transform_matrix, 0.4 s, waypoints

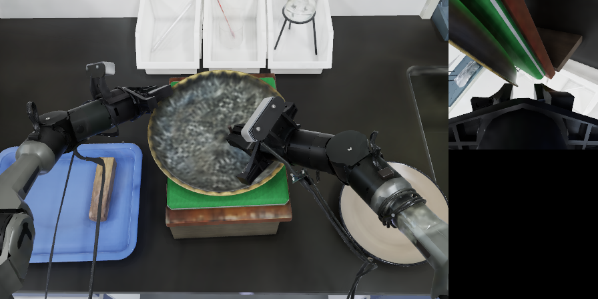R 383 -12 218, 47 73 -50, -85 52 -4, 5. L 509 144 180, 63 -70 -32, 43 67 -61, 31. Camera -1 -1 869, 48 2 -88, 0 -100 -2
right matrix: -0.232 -0.851 0.471 0.383 -0.446 0.524 0.726 -0.012 -0.864 -0.042 -0.501 0.218; gripper: 0.005
left matrix: -0.644 0.428 0.634 0.509 -0.247 0.668 -0.702 0.144 -0.724 -0.609 -0.325 0.180; gripper: 0.031

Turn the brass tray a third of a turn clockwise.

right matrix: -0.232 -0.850 0.472 0.383 -0.446 0.524 0.725 -0.013 -0.864 -0.042 -0.501 0.218; gripper: 0.000
left matrix: -0.359 0.005 0.933 0.435 -0.594 0.770 -0.233 0.184 -0.720 -0.638 -0.274 0.209; gripper: 0.032
